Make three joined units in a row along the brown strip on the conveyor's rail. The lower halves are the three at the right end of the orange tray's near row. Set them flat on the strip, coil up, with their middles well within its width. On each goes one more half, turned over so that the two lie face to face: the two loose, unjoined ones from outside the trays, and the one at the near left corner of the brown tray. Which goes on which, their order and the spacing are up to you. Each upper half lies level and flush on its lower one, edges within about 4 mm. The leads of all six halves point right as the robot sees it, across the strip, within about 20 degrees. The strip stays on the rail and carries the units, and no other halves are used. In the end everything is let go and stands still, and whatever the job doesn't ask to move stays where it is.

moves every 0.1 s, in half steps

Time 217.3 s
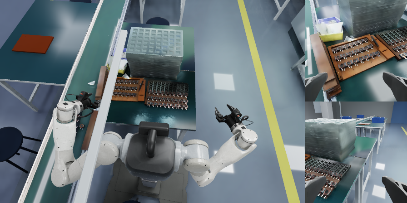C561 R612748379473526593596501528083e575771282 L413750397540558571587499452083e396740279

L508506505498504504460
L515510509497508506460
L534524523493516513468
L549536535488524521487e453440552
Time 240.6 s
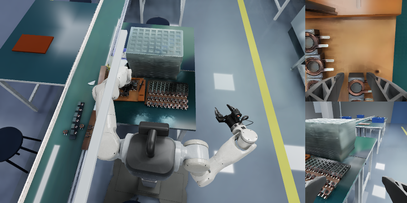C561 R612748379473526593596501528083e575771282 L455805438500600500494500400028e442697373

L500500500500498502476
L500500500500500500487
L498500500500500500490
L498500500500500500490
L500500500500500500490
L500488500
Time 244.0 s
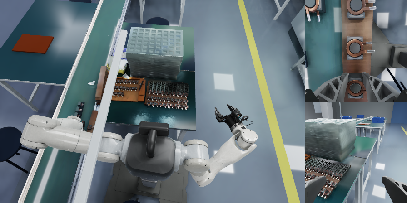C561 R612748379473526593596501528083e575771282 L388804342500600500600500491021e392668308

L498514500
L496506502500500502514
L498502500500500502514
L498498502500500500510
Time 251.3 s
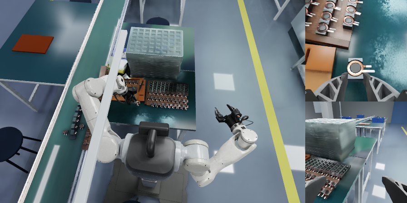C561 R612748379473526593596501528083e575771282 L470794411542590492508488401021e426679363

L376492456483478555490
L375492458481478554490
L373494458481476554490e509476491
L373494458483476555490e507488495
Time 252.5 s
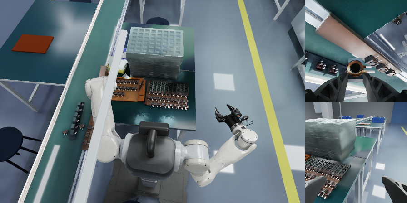C561 R612748379473526593596501528083e575771282 L395791385450573454567498425021e439681368

L473534493497496512490
L490544497e526546519
L498548502e531546517
L495530506
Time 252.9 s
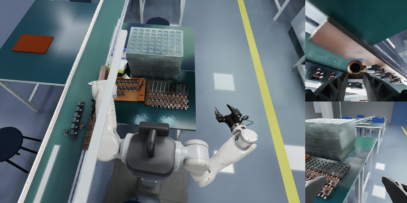C561 R612748379473526593596501528083e575771282 L393799384449571452568500426021e442690371

L496516502
L500504504500500500514
L502502500500500500514e512504503
L500500502500500500510e512502501
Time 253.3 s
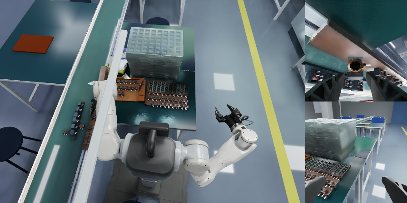C561 R612748379473526593596501528083e575771282 L393800385449571452568500427033e443691372

hold
hold
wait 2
L502500500505500494500
L502500500509500491500
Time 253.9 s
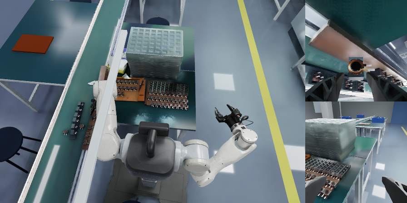C561 R612748379473526593596501528083e575771282 L393800385450573454567500426034e441689371

L500500498520500478500
L500502496529500467500
L501498492536498459500
L503498490541498454500
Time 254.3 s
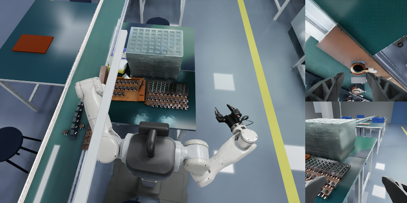C561 R612748379473526593596501528083e575771282 L392801386471592475567500426034e426676361

L501498490543496452500
L501500492543498452500
L501500492543498454500
L501500494541498454500
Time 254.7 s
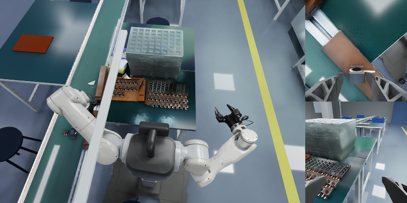C561 R612748379473526593596501528083e575771282 L392801385506600506567500426034e405670342

L500502496543500452500
L496502496543498454500
L494504495541498454500
L492504499543498454500
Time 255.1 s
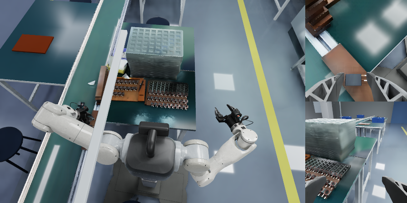C561 R612748379473526593596501528083e575771282 L393801384541584536567499426034e391679327

L488504497538498461500
L490504499533498467500
L492502503524498476500
L490502499513498485500
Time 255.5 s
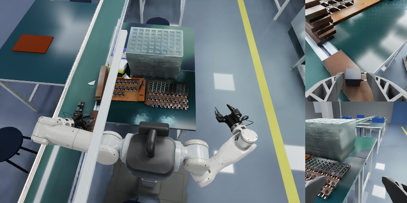C561 R612748379473526593596501528083e575771282 L393802383557563552567500426034e384693318

L493498505507498495500
L496500504
hold
hold
hold
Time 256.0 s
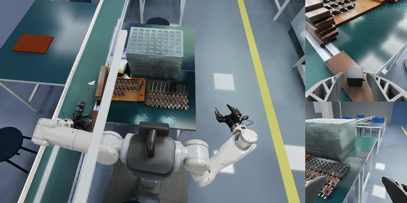C561 R612748379473526593596501528083e575771282 L392802384558562553568500426034e384695317

L500498500500500500476
L500498500500500500476
L500500500500500500487
L500500500500500500490
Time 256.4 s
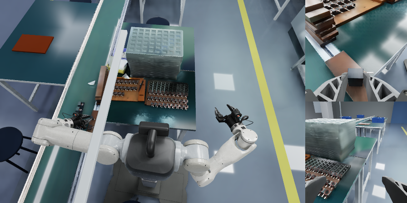C561 R612748379473526593596501528083e575771282 L392802384558562553568500426021e384694318

L500500500500500500490
L500500500500500500490
L500486500
L500472500
L500456496496498502490
L503446488489496505490
